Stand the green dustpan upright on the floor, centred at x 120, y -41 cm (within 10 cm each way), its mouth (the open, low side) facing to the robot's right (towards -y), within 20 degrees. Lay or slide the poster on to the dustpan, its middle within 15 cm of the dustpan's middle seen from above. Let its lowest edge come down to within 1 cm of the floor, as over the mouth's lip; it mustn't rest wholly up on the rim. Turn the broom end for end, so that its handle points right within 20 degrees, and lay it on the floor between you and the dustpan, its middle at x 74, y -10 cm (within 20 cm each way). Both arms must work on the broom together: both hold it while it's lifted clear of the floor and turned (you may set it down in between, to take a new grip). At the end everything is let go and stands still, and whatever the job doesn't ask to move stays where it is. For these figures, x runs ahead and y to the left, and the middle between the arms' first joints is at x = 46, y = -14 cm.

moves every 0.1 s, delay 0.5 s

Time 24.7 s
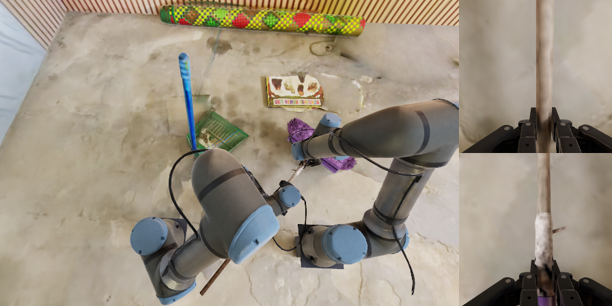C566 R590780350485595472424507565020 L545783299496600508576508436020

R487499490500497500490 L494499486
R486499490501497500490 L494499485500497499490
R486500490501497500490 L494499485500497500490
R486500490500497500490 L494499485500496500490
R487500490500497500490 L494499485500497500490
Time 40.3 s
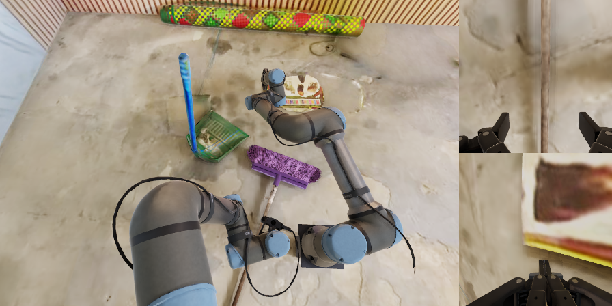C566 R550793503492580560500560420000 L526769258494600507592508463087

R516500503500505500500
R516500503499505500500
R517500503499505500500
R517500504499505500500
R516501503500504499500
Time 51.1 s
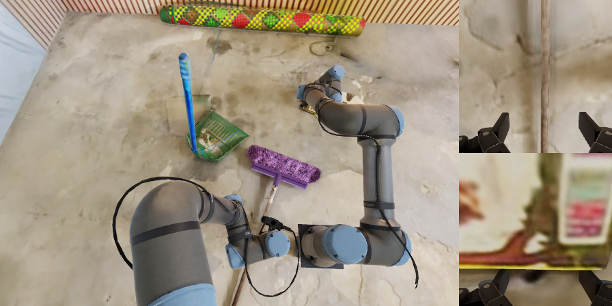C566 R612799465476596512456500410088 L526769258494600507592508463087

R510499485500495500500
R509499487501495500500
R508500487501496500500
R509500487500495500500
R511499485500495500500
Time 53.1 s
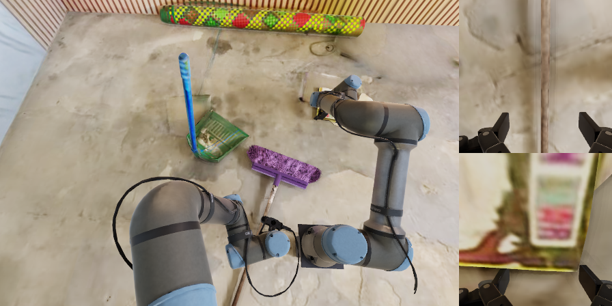C566 R626798442473596504486500401088 L526769258494600507592508463087

R514500488500494500500
R512500489500495500500
R505494493
R499488497
R496484499
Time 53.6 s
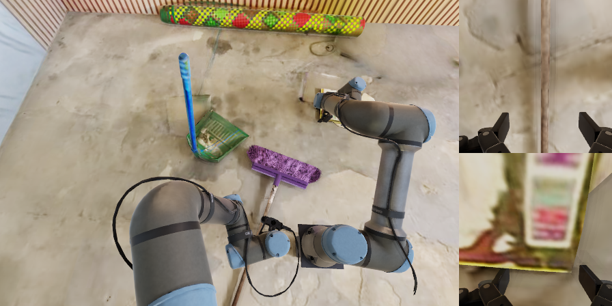C566 R631798438473596502493500400088 L526769258494600507592508463087

R494484500
R494484499
R494484500
R496489499
R498488500
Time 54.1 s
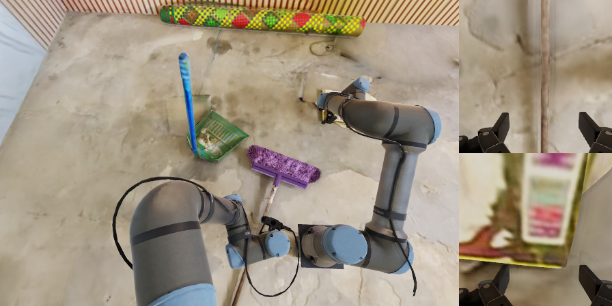C566 R633796434473596501498500400088 L526769258494600507592508463087

R499487499
R499483500
R499483499
R499483500
R499483499
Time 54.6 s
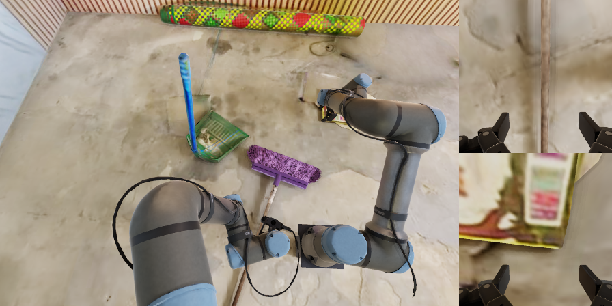C566 R631789434473596501498500400088 L526769258494600507592508463087

R499484500
R500490500
R500496500
hold
hold
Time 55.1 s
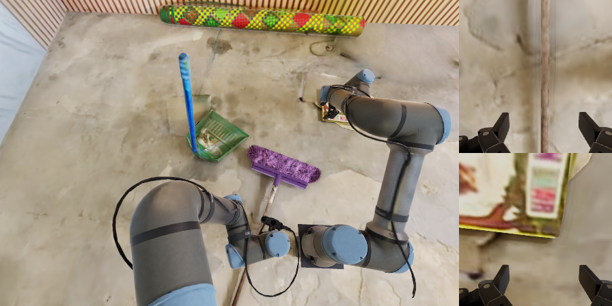C566 R631782434473596501498500400088 L526769258494600507592508463087

hold
R501500500499501500500
R503500500499504499500
R508501501498508498500
R513503501497512497500
R518502503496515497500
R521504502495519496500
R524505503495522495500
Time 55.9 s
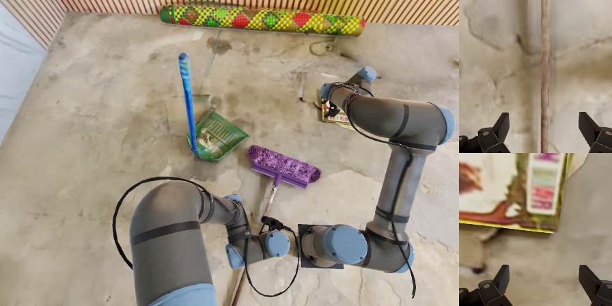C566 R631779434473596500497500400088 L526769258494600507592508463087

R526505503494525494500
R529504503494527493500
R531504502494529493500
R533504502495530493500
R533504503496531493500
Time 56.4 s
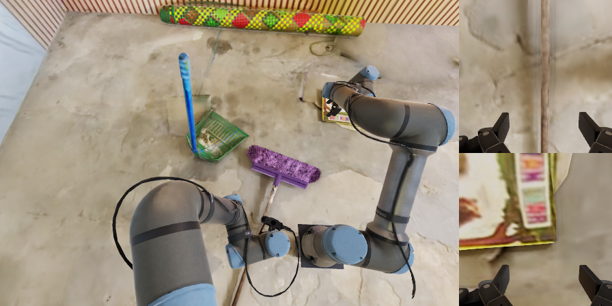C566 R637779435477597501476495403088 L526769258494600507592508463087

R534503502497532493500
R534503502497532493500
R534502502498531493500
R532502501498530493500
R531501500499529493500
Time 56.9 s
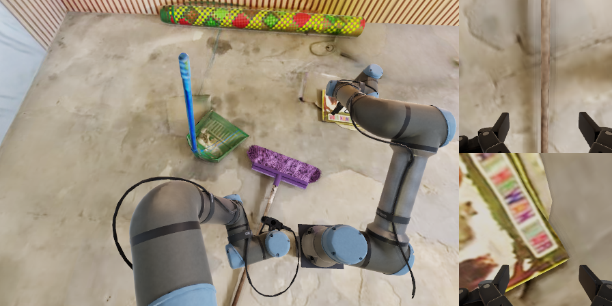C566 R650780437488599500437492423088 L526769258494600507592508463087

R529501500500528494500
R527501500500525494500
R524501499501523495500
R521501500501519495500
R517501499501516496500
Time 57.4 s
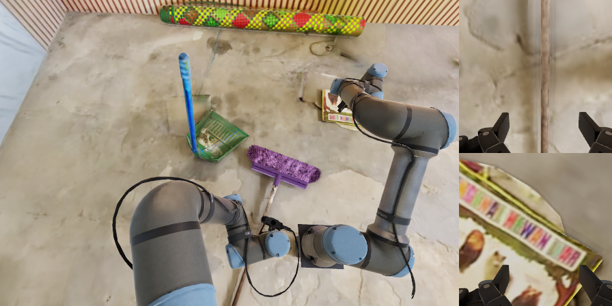C566 R665780437499600499408499462088 L526769258494600507592508463087

R513502499500511497500
R508502499500507499500
R504502499500503500500
R502502499
R501502499
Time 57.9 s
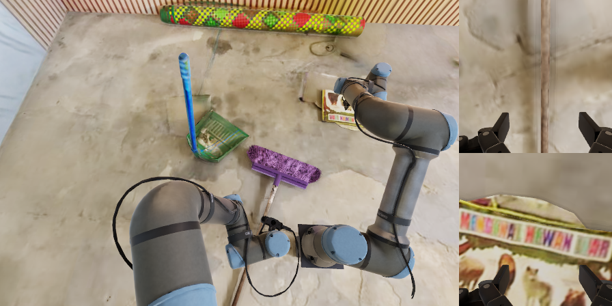C566 R675779438507600499400507497088 L526769258494600507592508463087

R501502499
R500502499
R500502499
hold
hold
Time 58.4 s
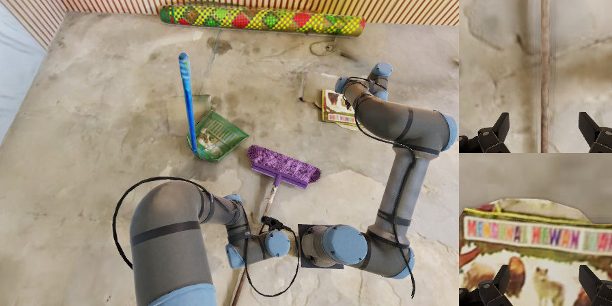C566 R678779437509600499401509506088 L526769258494600507592508463087

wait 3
R501501500500501500500
R504501500500504499500
R509501502501508498500
R514500503501512497500
R518501504502516496500
R521501505502520495500
R524501505503523494500
R527501506504525494500
R529501504505527493500
R531501505506529493500
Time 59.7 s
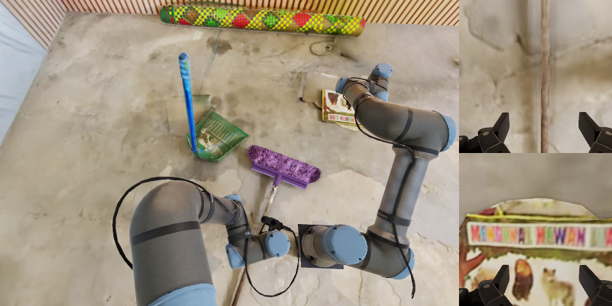C566 R681780438511599499402511517088 L526769258494600507592508463087

R532501504506530492500
R534501504507531492500
R534500503508531491500
R534499503509531491500
R532499502509530492500
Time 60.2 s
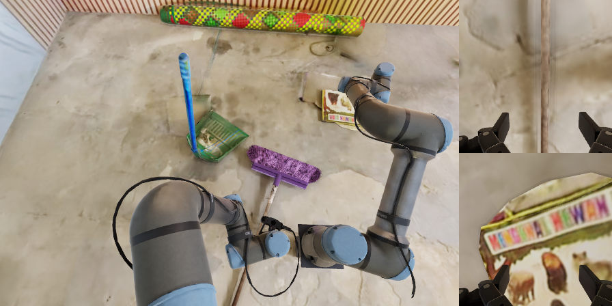C566 R693781440520598498417518552088 L526769258494600507592508463087

R531499501509529492500
R530499500509527492500
R528498500509525492500
R526498500509523493500
R523498500509521493500
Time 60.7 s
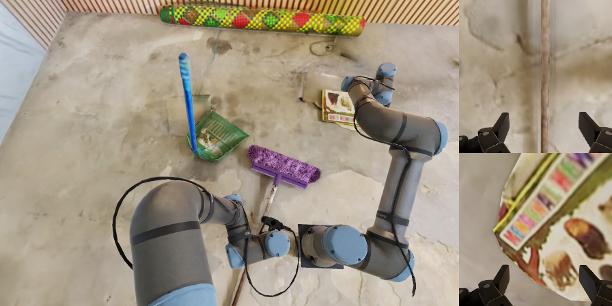C566 R708781441532595497453518587088 L526769258494600507592508463087

R520498499508518494500
R516498499506514495500
R512498500505510497500
R507499500503506498500
R503499500501503499500
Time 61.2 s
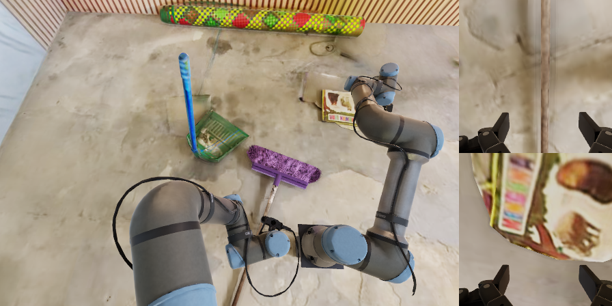C566 R720781440542591495493508599088 L526769258494600507592508463087

R501498500
hold
hold
hold
hold
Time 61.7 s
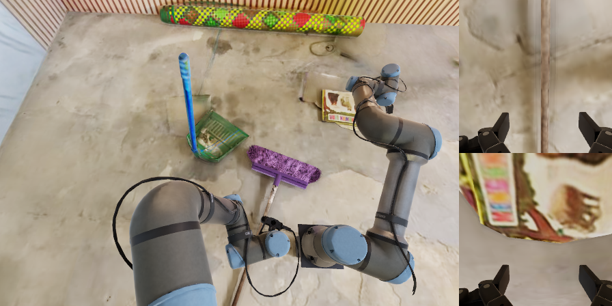C566 R726780440546589494512500599088 L526769258494600507592508463087

L501499507501500499500
L504498525504498497500
L506494552510495494500
L504489579516492493500
L497483602521490492500
L485475618525487493500
L467466627528484495500
L448457628530481498500
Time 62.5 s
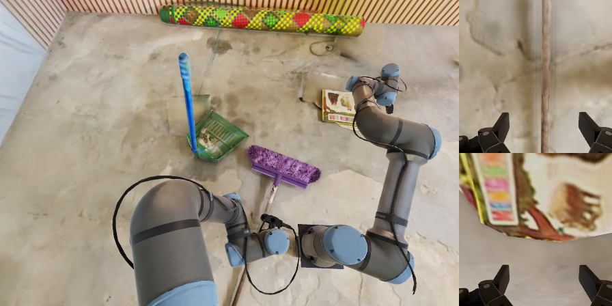C566 R726780440546588494512501599088 L528768263496599510593507464087

L428450622531478500500
L412444608531476503500
L401442588529475505500
L397443566526475507500
L402448545522476507500
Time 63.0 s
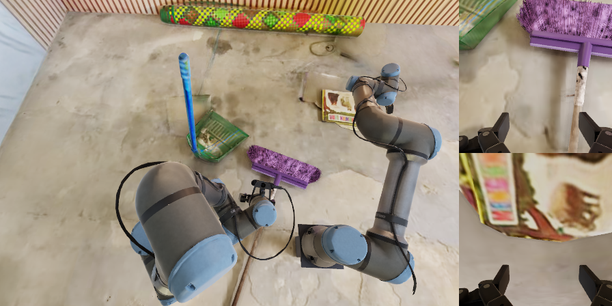C566 R726780440546588494512501599088 L523757312502590544599505485087

L414456527517479507500
L433466514512483506500
L457480505507490504500
L481490502503495502500
L495498500
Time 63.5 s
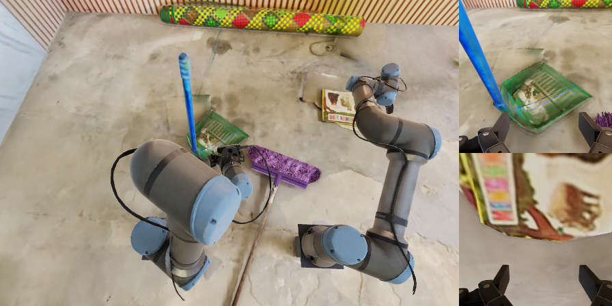C566 R726780440546588494512501599088 L484732355476561576597508525087

hold
hold
hold
L497500505
L494500510
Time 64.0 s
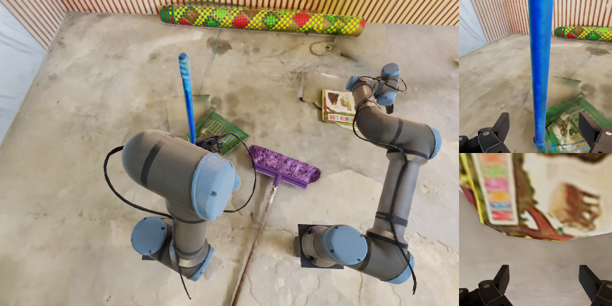C566 R726780440546588494512501599088 L461721361457547577589508544087

L492500515500500500491
L492500514500500500491
L493500513500500500492
L493500512
L494500511
L495500510500500500494
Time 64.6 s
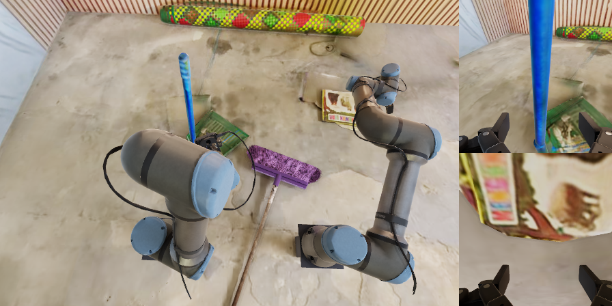C566 R726780440546588494512501599088 L460721363457547577589509544087

L496500508500500500494
L496500508500500500494
L496500507
L496500507
L497500506
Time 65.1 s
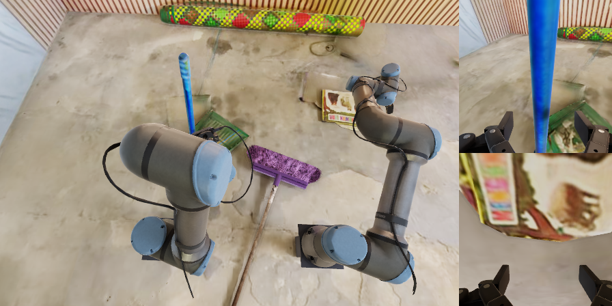C566 R726780440546588494512501599088 L457721369457547577589509544079

L497500506
L497500505
L497500505
L498501504
L499500504
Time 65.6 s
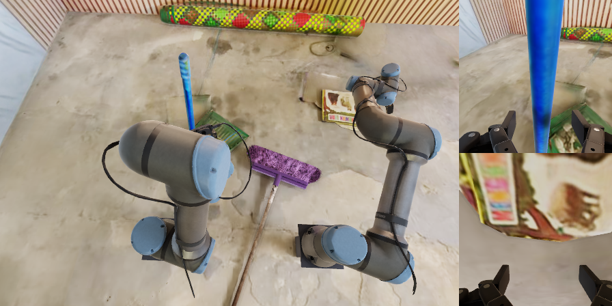C566 R726780440546588494512501599088 L456721372457547577589509544073

L498500503
L498500503
L498500503
L499500503
L499500503
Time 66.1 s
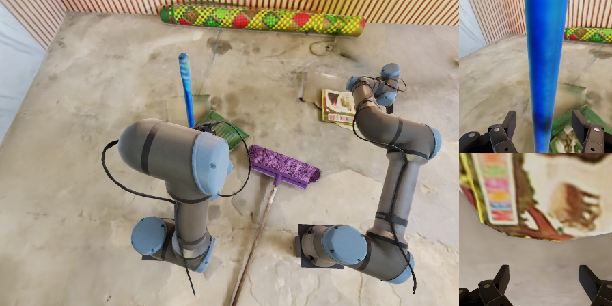C566 R726780440546588494512501599088 L455721374457547577589509544073

L499500503
L498500503
L498500503
L498500503
L499500503
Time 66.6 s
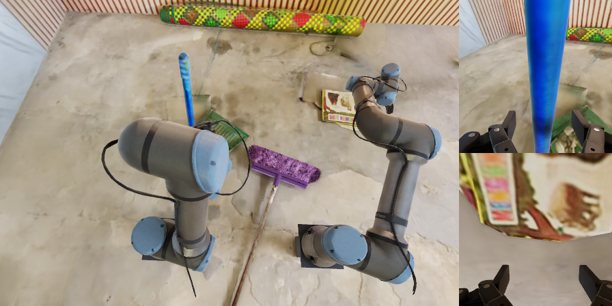C566 R726780440546588494512501599088 L454721375457547577589509544073

L498500503
L499500503
L499500502500500500460
L500500501500500500460
L500500501500500500460
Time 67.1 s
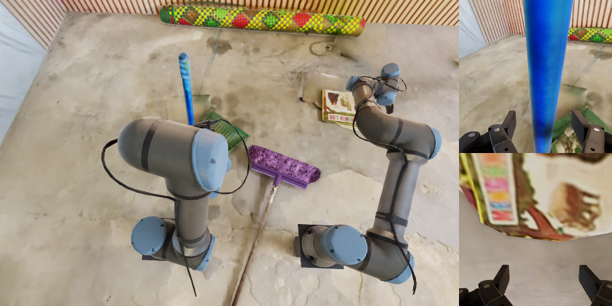C566 R726780440546588494512501599088 L454721376457547577589509544073

L500500501500500500460
L500500501500500500460
L500500500500500500467
L500500500500500500471
L500500500500500500471
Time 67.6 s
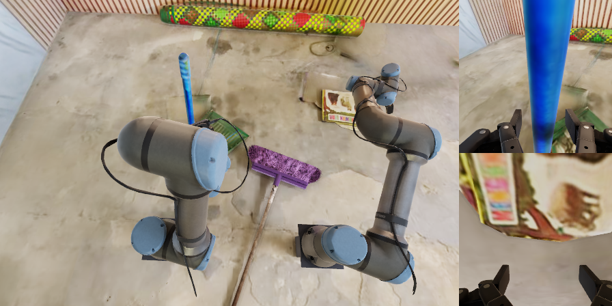C566 R726780440546588494512501599088 L453721377457547577589509544051

L500500500500500500471
hold
hold
hold
hold
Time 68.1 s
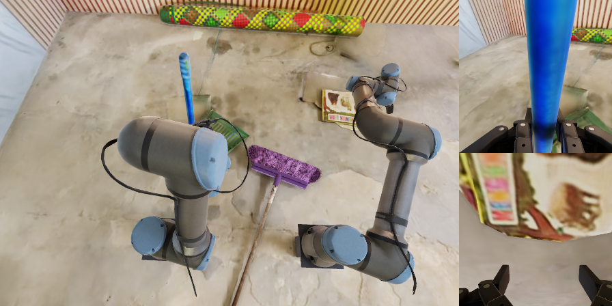C566 R726780440546588494512501599088 L453721377457547577589508545029

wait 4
L500495500
L500490500
L500484501
L501482502
L502481502
L502484502
L505489505501501500490
L509494509501503500490
L512496512501504500490
L512497512500504500490
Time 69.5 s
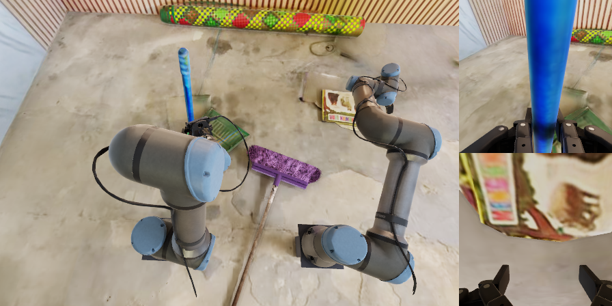C566 R726780440546588494512501599088 L453716377457547577589509544029

L512496512500504500490
L512497512500504500490
L512496512500504500490
L509498509
L509498508500502500490
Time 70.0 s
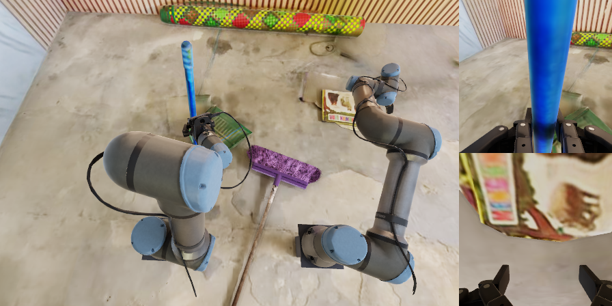C566 R726780440546588494512501599088 L457712380460547579591508541029

L510498509501503500490
L512499512501504500490
L512499513500504500490
L512499513500503500490
L512499512500503500490
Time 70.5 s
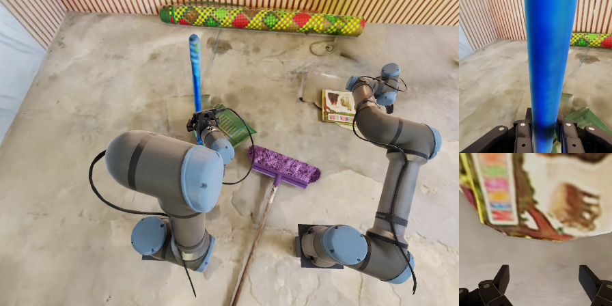C566 R726780440546588494512501599088 L462712385464547580593509536029

L513499512501504500490
L512498511501504500490
L512498511500504500490
L512499511500503500490
L512499512500503500490
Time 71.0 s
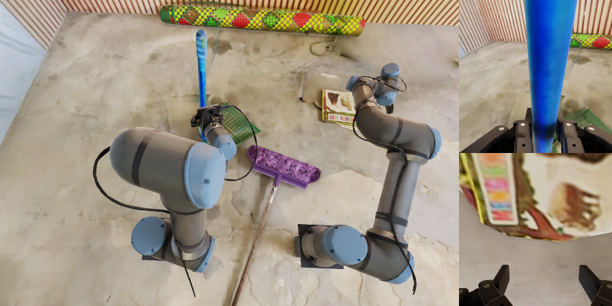C566 R726780440546588494512501599088 L467711390468547582594509532029

L512499513500503500490
L512498513500504500490
L513499512500504500490
L513499512501504500490
L512499511501503500490
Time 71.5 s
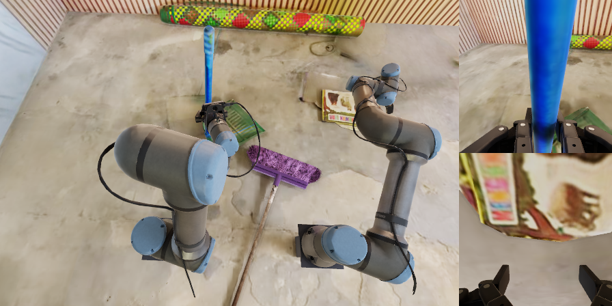C566 R726780440546588494512501599088 L472711394473547584596509526029

L512499512500504500490
L512499511500504500490
L512499512500504500490
L512499512500503500490
L512498512500503500490
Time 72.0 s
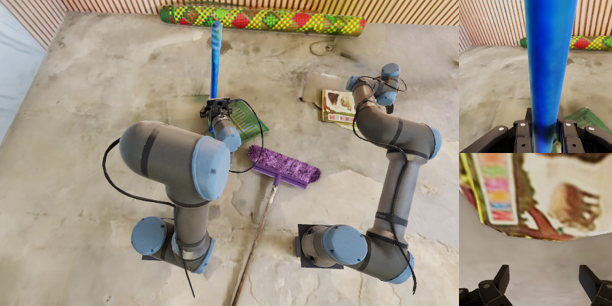C566 R726780440546588494512501599088 L478711400477547585597509521029

L513499512500504500490
L512499512501504500490
L512499512501504500490
L512499512501503500490
L512499512500503500490
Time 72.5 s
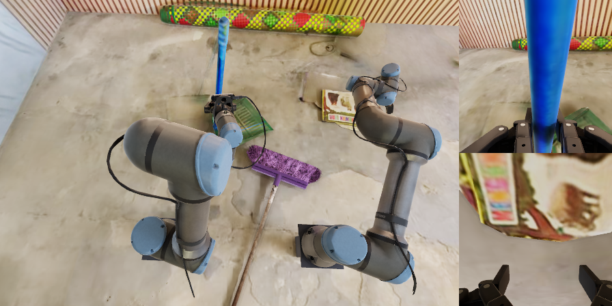C566 R726780440546588494512501599088 L483711405482547586598509515029

L513499512500504500490
L512499512500504500490
L512499512500504500490
L512499512500503500490
L512499512500503500490
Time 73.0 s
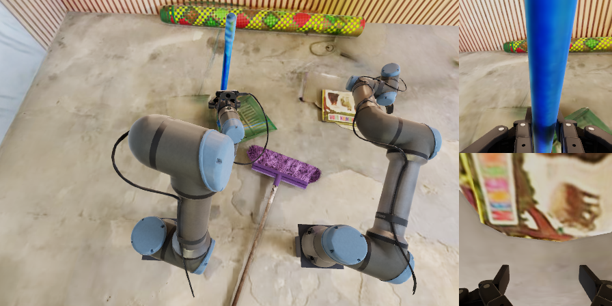C566 R726780440546588494512501599088 L489711410487547587599509510029

L512499511500503500490
L512499511500504500490
L512499511500504500490
L512499512500504500490
L512499512500503500490
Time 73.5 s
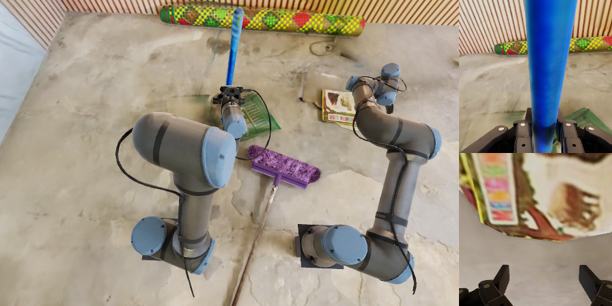C566 R726780440546588494512501599088 L494711415492547588600509504029

L512499512500504500490
L513499512501504500490
L512499512501504500490
L511499512501503500490
L512499512500503500490
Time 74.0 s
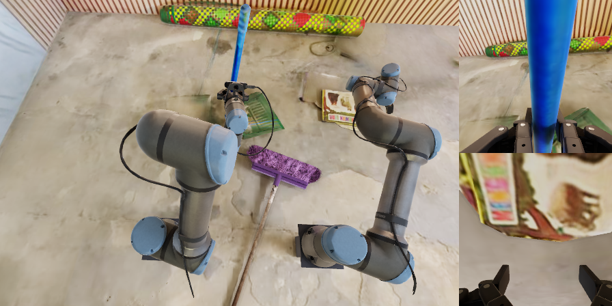C566 R726780440546588494512501599088 L500711420497548588600509499029

L512499512500503500490
L513499512500504500490
L512499511500504500490
L513499512500504500490
L512499512500503500490
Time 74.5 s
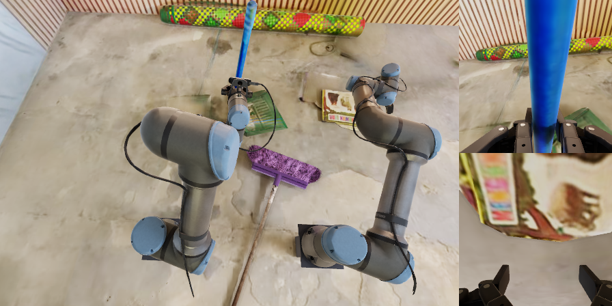C566 R726780440546588494512501599088 L505711425502547588599509493029

L512499512500503500490
L512499511500503500490
L512499512500504500490
L512499512500504500490
L512499512500504500490
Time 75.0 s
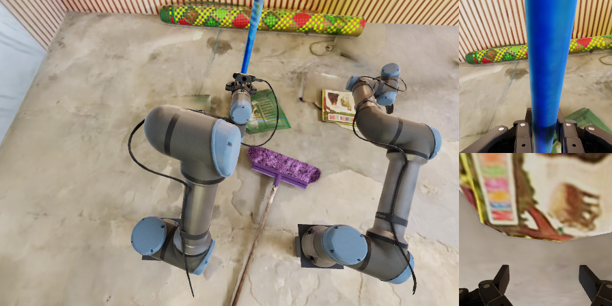C566 R726780440546588494512501599088 L511711430507547588599509487029

L511499512500503500490
L512499512501504500490
L512499512501504500490
L513499512500504500490
L511498512500503500490
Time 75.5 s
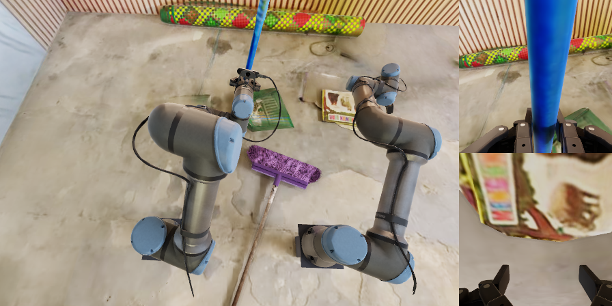C566 R726780440546588494512501599088 L516711435512548587598509482029

L511499511500503500490
L512499511501503500490
L513499512500504500490
L513499512500504500490
L512499512500504500490
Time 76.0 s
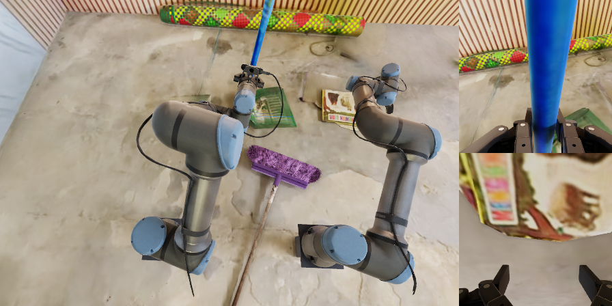C566 R726780440546588494512501599088 L522711440517548586597509476029

L511499512500503500490
L512499512500503500490
L512499511500503500490
L512499511500504500490
L512499511500504500490
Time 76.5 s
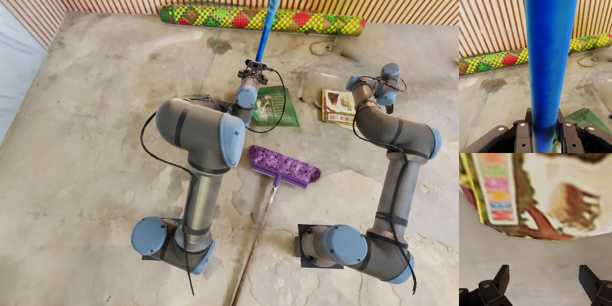C566 R726780440546588494512500599088 L527711445522548585595509471029

L512499512500504500490
L510499511
L510499510501503500490
L509499509
L509499508500503500490
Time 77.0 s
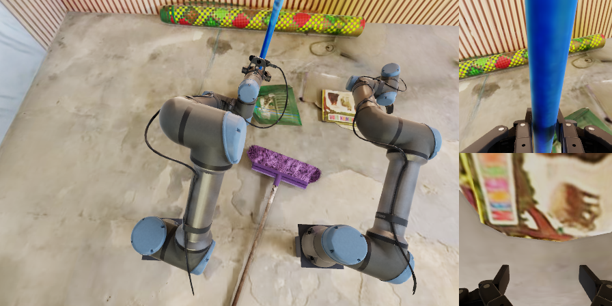C566 R726780440546588494512500599088 L533711450526548584594509466029

L507498507
L507499506500502500490
L505499506501502500490
L505499505
L505499505
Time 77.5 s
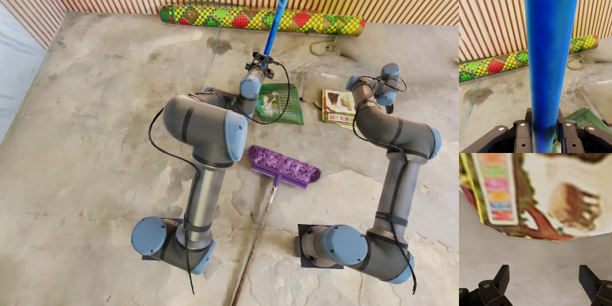C566 R726780440546588494512500599088 L537711454530548583592509462029

L503499504
L503500503500501500490
L502500502
L503501503
L502501503
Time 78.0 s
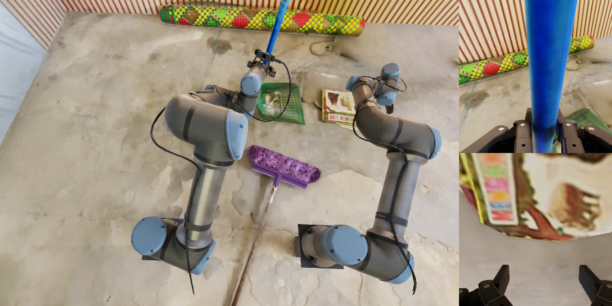C566 R726780440546588494512500599088 L540711457532548582591509459029

L503501503500501500490
L503500502
L503501502
L501500502
L501501502
